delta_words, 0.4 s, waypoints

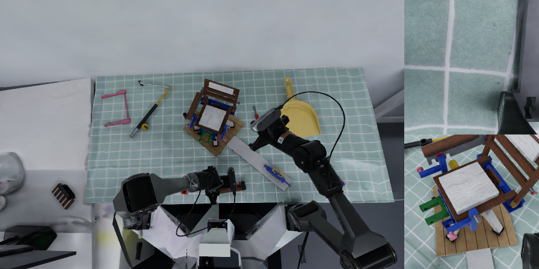R 119 772 273, -49 65 59, 76 -1 65, 0. L -24 1047 102, -1 100 -2, 7 -2 -100, 26. Camera 1062, -6 95 30, 100 6 0

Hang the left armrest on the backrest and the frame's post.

R left 8 down 8 near 16 tipnear 4 cw 2 tipleft 3 L left 1 up 20 away 5 ccw 1 tipright 1 close 26
